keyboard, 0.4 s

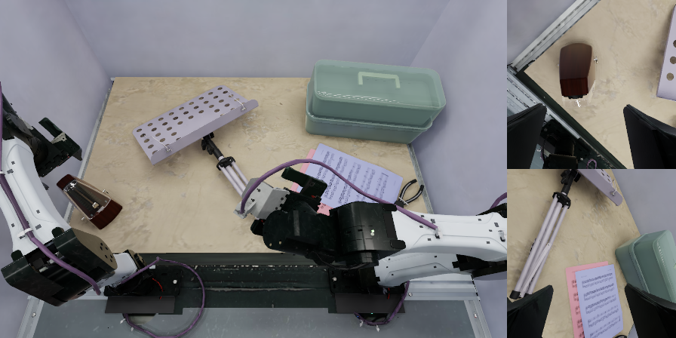R 76 572 250, -38 52 77, 46 -61 64, 88. L -458 604 328, -32 89 33, 64 -6 77, 88. Camera 854, 1 88 48, 100 -1 0

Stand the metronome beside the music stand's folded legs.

R> a9 f9 s5 q3 l4 L> a4 f2 s1 k1 q1
